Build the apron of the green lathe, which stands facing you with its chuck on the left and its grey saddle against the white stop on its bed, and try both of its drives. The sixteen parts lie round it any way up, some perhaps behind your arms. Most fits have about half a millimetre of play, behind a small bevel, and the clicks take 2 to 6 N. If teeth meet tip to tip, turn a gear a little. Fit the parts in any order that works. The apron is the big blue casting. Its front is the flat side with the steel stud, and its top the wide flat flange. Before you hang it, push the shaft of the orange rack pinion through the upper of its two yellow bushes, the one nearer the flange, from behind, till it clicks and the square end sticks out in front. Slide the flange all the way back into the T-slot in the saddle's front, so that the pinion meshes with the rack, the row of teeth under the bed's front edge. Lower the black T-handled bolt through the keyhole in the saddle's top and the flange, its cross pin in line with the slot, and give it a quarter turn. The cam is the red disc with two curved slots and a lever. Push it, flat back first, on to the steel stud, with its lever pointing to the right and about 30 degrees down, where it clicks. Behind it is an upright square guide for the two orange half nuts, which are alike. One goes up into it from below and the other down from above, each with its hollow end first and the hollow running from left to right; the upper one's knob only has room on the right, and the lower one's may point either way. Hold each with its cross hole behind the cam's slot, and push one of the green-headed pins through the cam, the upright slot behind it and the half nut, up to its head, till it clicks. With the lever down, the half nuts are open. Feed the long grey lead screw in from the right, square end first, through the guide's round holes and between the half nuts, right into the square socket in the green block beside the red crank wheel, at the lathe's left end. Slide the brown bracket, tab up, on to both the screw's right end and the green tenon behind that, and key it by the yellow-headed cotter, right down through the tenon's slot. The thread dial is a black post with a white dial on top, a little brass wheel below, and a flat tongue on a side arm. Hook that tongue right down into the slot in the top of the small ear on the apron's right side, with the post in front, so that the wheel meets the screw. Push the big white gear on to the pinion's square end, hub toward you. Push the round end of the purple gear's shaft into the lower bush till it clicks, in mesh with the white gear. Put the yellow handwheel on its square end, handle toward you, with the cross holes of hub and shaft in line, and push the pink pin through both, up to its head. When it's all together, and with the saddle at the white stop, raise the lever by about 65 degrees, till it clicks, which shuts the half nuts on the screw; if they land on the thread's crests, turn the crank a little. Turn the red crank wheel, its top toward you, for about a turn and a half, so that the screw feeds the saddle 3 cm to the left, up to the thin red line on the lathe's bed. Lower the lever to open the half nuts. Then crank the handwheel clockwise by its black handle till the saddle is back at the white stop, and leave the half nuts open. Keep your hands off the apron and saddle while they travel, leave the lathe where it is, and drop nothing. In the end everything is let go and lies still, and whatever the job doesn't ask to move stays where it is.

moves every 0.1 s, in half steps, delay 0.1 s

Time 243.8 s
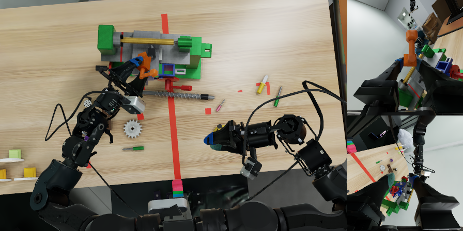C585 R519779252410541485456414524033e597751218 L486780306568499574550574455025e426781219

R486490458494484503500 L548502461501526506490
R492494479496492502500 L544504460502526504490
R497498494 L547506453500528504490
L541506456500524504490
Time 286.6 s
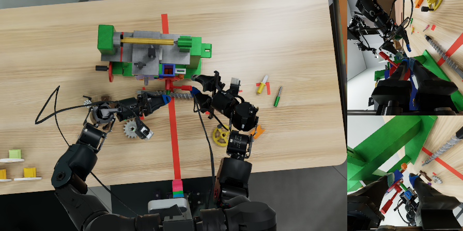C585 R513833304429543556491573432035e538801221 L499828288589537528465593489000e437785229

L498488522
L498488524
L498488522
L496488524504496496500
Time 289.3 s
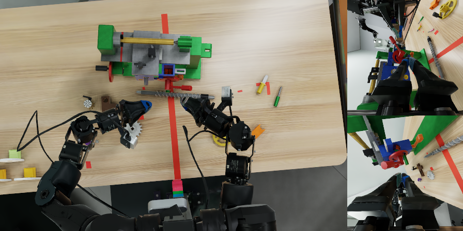C585 R504815287422535552521593470000e542802204 L485822282588526540492591459000e427783217

R482462464530482483500 L463488488474478479500
R485466470530486481500 L463486486474478479500
R493476485531494477500 L463486486474478479500
R496482496531498475500e539494490 L463486484476478479500
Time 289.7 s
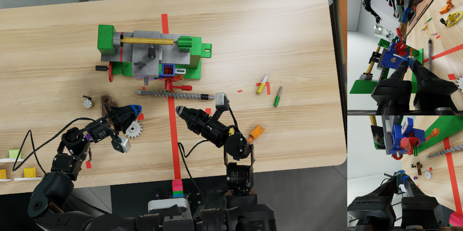C585 R502809282421534552534593489000e547802200 L479820280585521549511582445000e423781211

R502490504527500473500e546494499 L463488486476478479500
R502496504527502471500 L463488484474480479500
R503496508527504473500 L465486484474480479500
R501494508525502474500 L465486484474478481500
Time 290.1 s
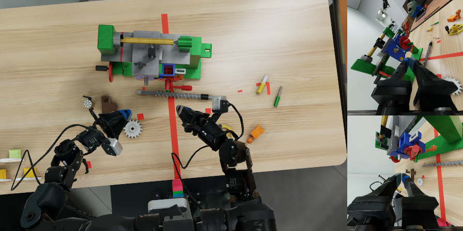C585 R503807283431538561554584508000e553801199 L471817277579519559535566433000e420777204

R503494510527504475500 L465486484474478481500
R503492510527504475500e524496502 L465486484476480479500
R503494508525502474500e526496505 L465486484476480479500
R503496508527502473500 L465488484474480479500
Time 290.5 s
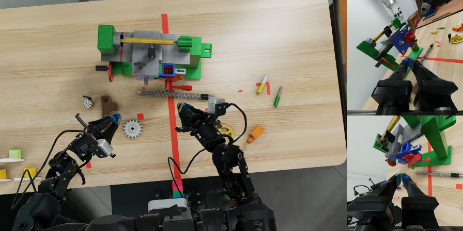C585 R504806285439539569567572518000e555800198 L464815275572519566552549430000e417772200

R503494510527504473500 L465486484474480479500
R501494508527504473500 L465488484474480479500
R501494510525504474500 L467488485474480481500
R501498510525504474500 L467486485474480481500
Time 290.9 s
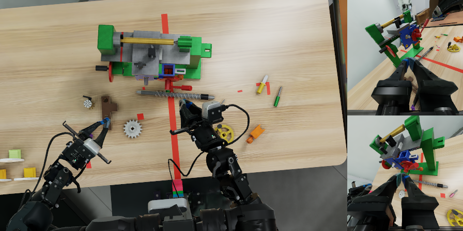C585 R505804288450535579582550529000e557800199 L456813272563523574570524433000e414764196

R503500510525504472500 L467484485476480479500
R505502511525504472500 L467486485476480479500
R505500511525504472500 L473490485478484482500
R505500511525504472500 L477490486480486484500
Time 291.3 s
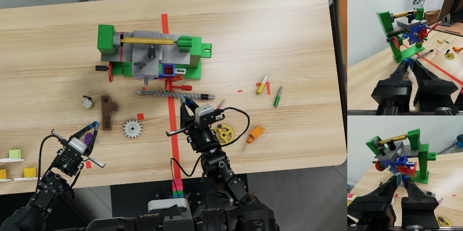C585 R506804290460529587590528533000e558800199 L449810269556527579581503442000e412756195

R503498512525504472500 L489492493489492491500
R503498514525504472500 L498496496
R498502516516502484500 L502498498
R494504516507500493500
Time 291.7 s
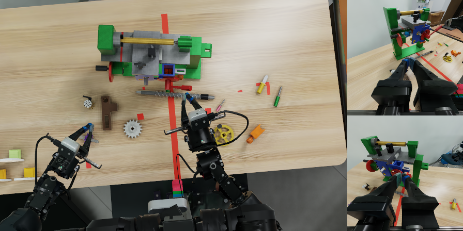C585 R507803292466521592594508533000e559800201 L447810269553529579583497445000e412752196

R494502517
R492500517502500498500
R492502515502502498500
R492502515502500498500
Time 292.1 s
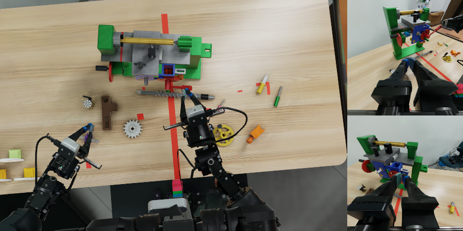C585 R506803295467520592595504532000e558800203 L447810269554529579583496445000e412752196

R493502511
R495498508
R496498504
R496500502
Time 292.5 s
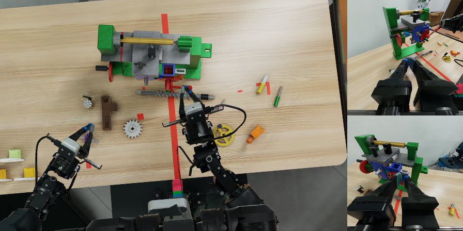C585 R506804297468520593595503532000e557801205 L447810268554529579583496445000e412752196

hold
hold
hold
hold
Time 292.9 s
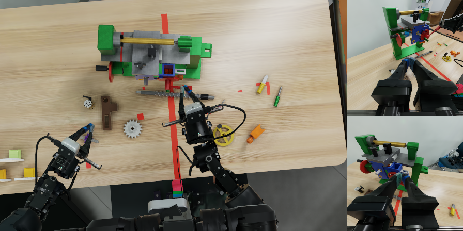C585 R506804297467520592595504532000e557801205 L447810268554529579583496445000e412752196

hold
R502504500
R506510499
R508514499
R508512499
R512514499
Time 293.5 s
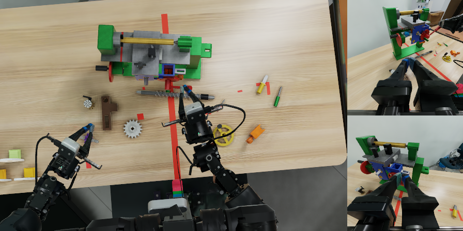C585 R506804297467518593594505533000e557801205 L447810268554529579583496445000e412752196

R514514497
R514514497
R514516499
R516516500
